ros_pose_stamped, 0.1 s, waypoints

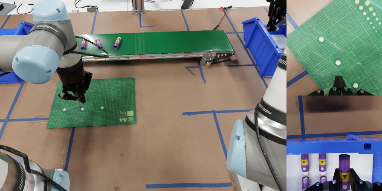R 646 -550 120, 1 0 -100, 100 -3 1, 18. L 334 206 71, 0 -1 -100, 82 -57 0, 0. Camera -131 18 631, 65 -2 -76, -5 -100 -1
right_pose: {position: {x: 0.6462, y: -0.5500, z: 0.1197}, orientation: {x: 0.719, y: 0.695, z: 0.005, w: 0.003}}
right_gripper: {position: 0.0177}
left_pose: {position: {x: 0.3341, y: 0.2058, z: 0.0712}, orientation: {x: 0.887, y: 0.463, z: -0.003, w: 0.003}}
left_gripper: {position: 0.0000}

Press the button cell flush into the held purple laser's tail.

right_pose: {position: {x: 0.6440, y: -0.5541, z: 0.0536}, orientation: {x: 0.716, y: 0.698, z: -0.003, w: 0.002}}
right_gripper: {position: 0.0004}
left_pose: {position: {x: 0.3336, y: 0.2075, z: 0.0633}, orientation: {x: 0.886, y: 0.463, z: -0.007, w: 0.004}}
